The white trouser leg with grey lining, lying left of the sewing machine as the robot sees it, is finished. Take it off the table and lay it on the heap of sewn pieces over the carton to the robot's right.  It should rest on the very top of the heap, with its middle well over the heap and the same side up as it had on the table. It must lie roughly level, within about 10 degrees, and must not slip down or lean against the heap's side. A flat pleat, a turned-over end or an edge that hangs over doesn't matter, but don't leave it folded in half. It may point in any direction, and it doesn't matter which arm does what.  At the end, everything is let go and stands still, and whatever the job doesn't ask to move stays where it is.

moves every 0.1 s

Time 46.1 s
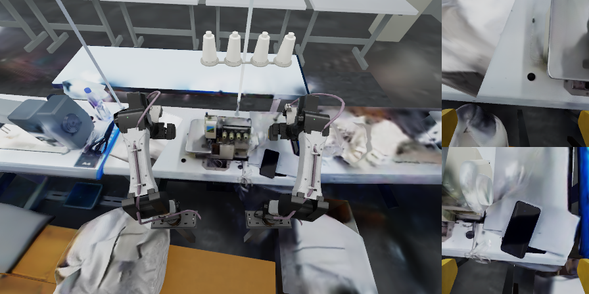C556 R572653368498588548600500503094 L441653368501588548600499500094

L489510501497494498495
L477520503493488496495
L478520504493488496500
L476522505493485495494
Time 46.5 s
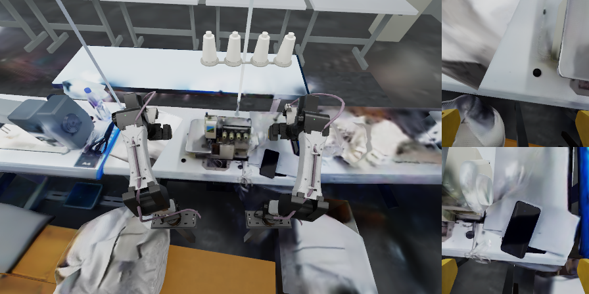C556 R572653368498588548600500503094 L436659368500591541600496509089

L473522505493483494494
L476517504495485495500
L474521505494484495494
L472522505493483495494
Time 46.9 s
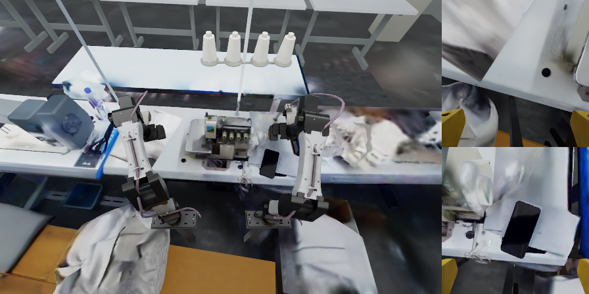C556 R572653368498588548600500503094 L428666369499594534597492525081

L476518504494485495500
L474521504494484495494
L471521504494482495494
L475518504495485496500
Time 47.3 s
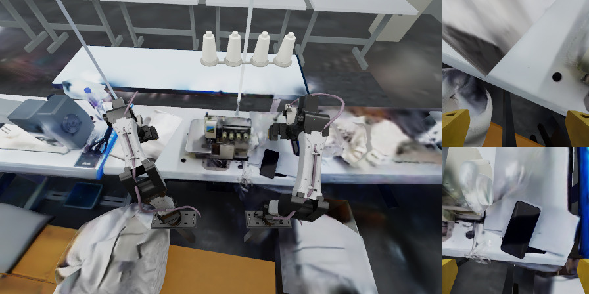C556 R572653368498588548600500503094 L420673370500597525591489540074

L474521505493484496494
L470520506493482496494
L473515505495484497500
L470514507495483498495
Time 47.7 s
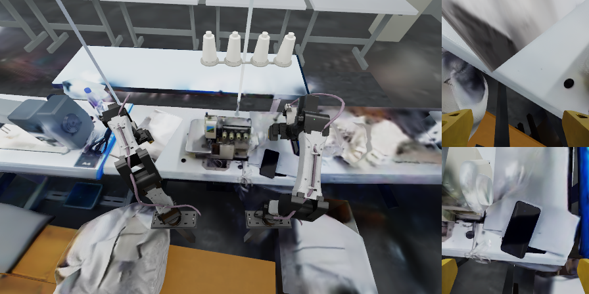C556 R572653368498588548600500503094 L413683370504599515583489554068

L468512508496482498495
L472509508497484499500
L471514506495483498494
L468514507494482498494
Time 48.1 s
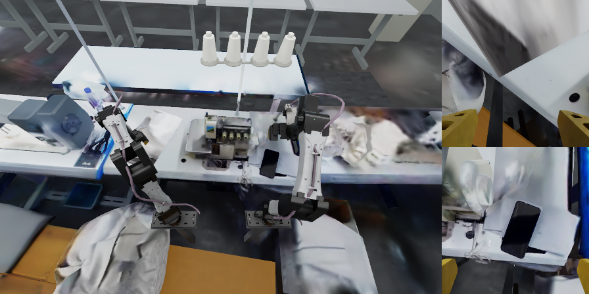C556 R572653368498588548600500503094 L406689371507599508574490567061

L471511507496484499500
L469515506495483498494
L467515507494482498494
L470512507495484499500
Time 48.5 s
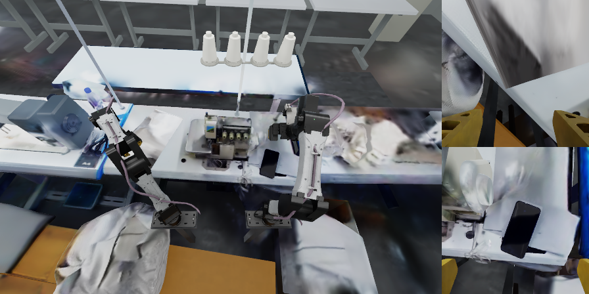C556 R572653368498588548600500503094 L397696372511599501562492578054

L470517505494484499494
L469519506494483498494
L472515506496485500500
L473522505496487500500
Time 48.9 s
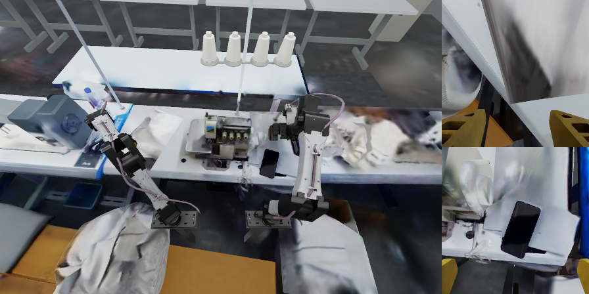C556 R572653368498588548600500503094 L390704373515599496550496586049

L475523505496488500500
L475523506497489500500
L479523503497491501500
L483519503499494502500
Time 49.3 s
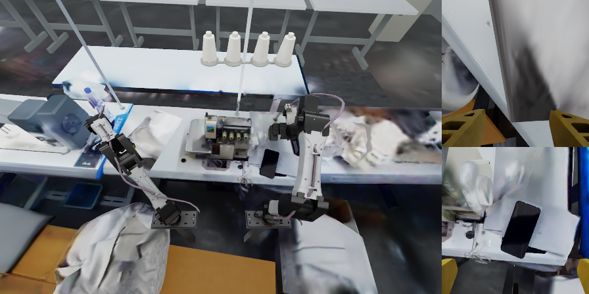C556 R572653368498588548600500503094 L385712374519598492543499590049

L484514504500495503500
L486512504500496502500
L487512502500496502500
L486510503500496502500
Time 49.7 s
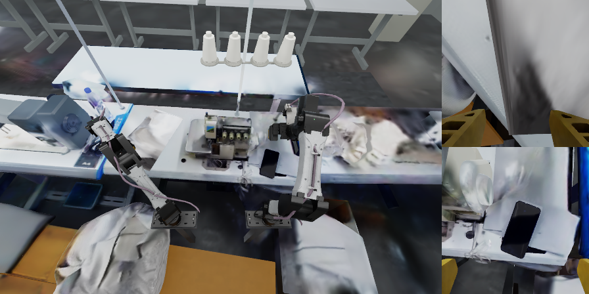C556 R572653368498588548600500503094 L384717374519598492541500591049

L487508503500497502500
L488509502500497502500
L488508503501497502500
L488506503501497503500
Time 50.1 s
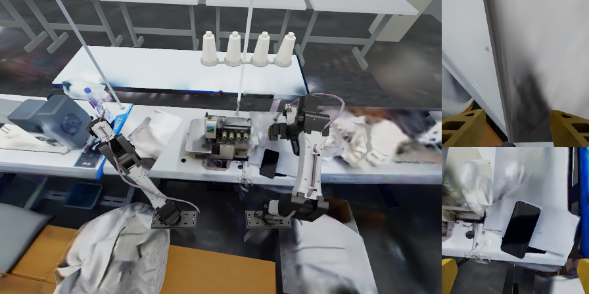C556 R572653368498588548600500503094 L383719375519598492541500591049

L490505502500497502500
L491504501500497502500
L491502501500497502500
L491501501501497502500
